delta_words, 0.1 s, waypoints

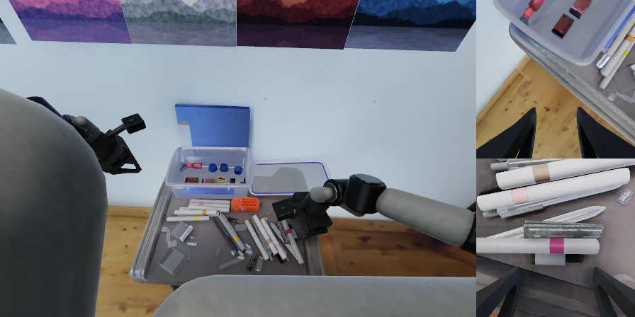R 171 591 324, -25 97 -6, -25 0 97, 63. L -271 457 428, 37 89 27, 60 0 -80, 37. Base. Camera 629, 1 71 71, 100 -1 0

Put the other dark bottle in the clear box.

R left 3 down 4 away 1 cw 1 open 2 L right 0 tipaway 0 B500500500
